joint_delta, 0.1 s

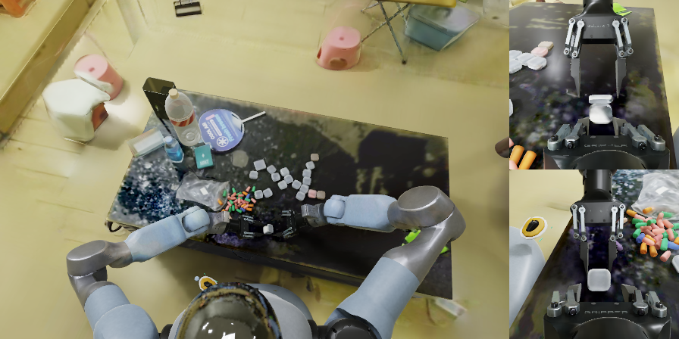R joints -149 -46 60 92 58 19 -19, 366 -111 31, 0 70 -72, 100 -1 0, 58. L joints 15 -51 58 -85 -34 1 30, 363 -71 10, 0 -82 -57, -100 1 0, 35. Camera 71 -37 1253, 41 -1 -91, -3 -100 -1

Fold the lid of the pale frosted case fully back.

R565462496578523358534499 L500500500500500500500498
